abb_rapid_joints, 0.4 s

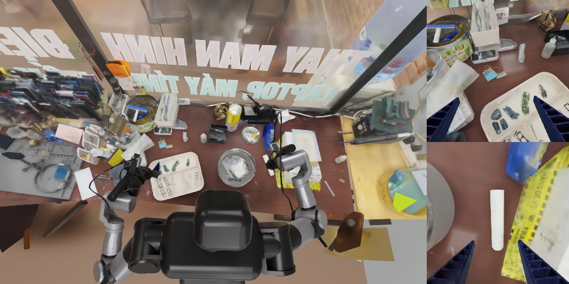R joints -21 -47 1 -108 -49 98 -87, 372 -336 100, 24 7 -97, 31 -95 0, 61. L joints 24 36 27 -142 56 59 96, 347 324 212, 80 -21 -57, -24 -97 2, 103. Camera 68 7 1322, 33 -1 -94, 2 -100 1
T_ROB_R: MoveAbsJ [-20.5,-46.7,1.5,-107.6,-48.9,98.2,-87.1], vmax, fine, tool0;
T_ROB_R: g_MoveTo 60.7;
T_ROB_L: MoveAbsJ [24.1,35.6,27.4,-141.6,56.3,58.7,95.6], vmax, fine, tool0;
T_ROB_L: g_MoveTo 103.4;

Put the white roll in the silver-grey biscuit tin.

T_ROB_R: MoveAbsJ [-20.3,-50.2,6.1,-106.4,-51.3,93.0,-84.7], vmax, fine, tool0;
T_ROB_R: g_MoveTo 59.1;
